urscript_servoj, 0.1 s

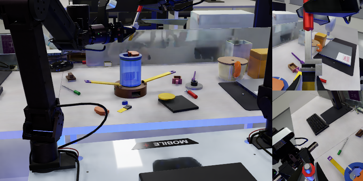R joints 24 88 83 -15 -47 13, 353 -4 321, 26 93 -25, 80 -36 -48, 13. L joints -23 78 41 38 45 -8, 320 37 244, 37 -93 0, -91 -36 19, 17. Camera -726 238 437, 92 -19 -35, -20 -98 1
servoj([0.4220, 1.5363, 1.4539, -0.2608, -0.8199, 0.2214]) # right
rq_move(218) # right
servoj([-0.4098, 1.3625, 0.7228, 0.6635, 0.7836, -0.1397]) # left
rq_move(205) # left

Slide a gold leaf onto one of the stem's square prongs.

servoj([0.4199, 1.5372, 1.4528, -0.2591, -0.8140, 0.2213]) # right
rq_move(255) # right
servoj([-0.4261, 1.3452, 0.7130, 0.6545, 0.7797, -0.1401]) # left
rq_move(255) # left
